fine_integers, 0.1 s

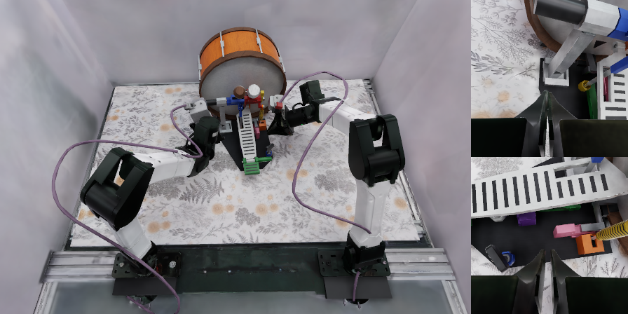R 442 -85 80, 8 87 -48, 99 -5 9, 5. L 436 116 111, 93 1 -36, 12 -96 27, 0. Camera -126 23 853, 51 2 -86, 0 -100 -2
44171,-8482,7969,-15939,-16057,-10319,470,43566,11634,11138,24360,3800,16802,0

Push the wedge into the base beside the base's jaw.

44171,-8482,7966,-15956,-16040,-10312,394,44301,11687,9033,23013,5362,14370,0
